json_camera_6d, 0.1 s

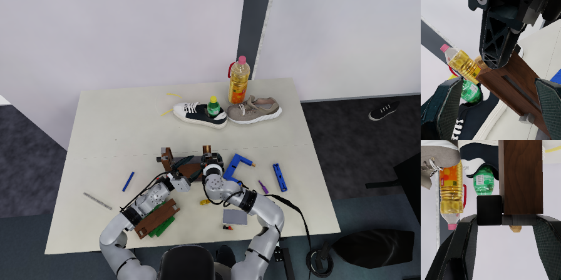R 2 56 896, -7 -53 85, -100 6 -4, 41. L -53 88 884, 78 -57 26, 46 80 38, 59. Camera 1035, 1 -47 -88
{"right": {"position": [0.002, 0.056, 0.896], "rotation": [0.028, 0.847, 0.530, -0.997, 0.059, -0.040], "gripper": 0.041}, "left": {"position": [-0.053, 0.088, 0.884], "rotation": [0.426, 0.179, -0.887, 0.463, 0.799, 0.383], "gripper": 0.059}}

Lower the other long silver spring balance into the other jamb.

{"right": {"position": [0.002, 0.056, 0.896], "rotation": [0.030, 0.847, 0.531, -0.997, 0.060, -0.039], "gripper": 0.059}, "left": {"position": [-0.053, 0.088, 0.884], "rotation": [0.426, 0.179, -0.887, 0.462, 0.800, 0.383], "gripper": 0.060}}
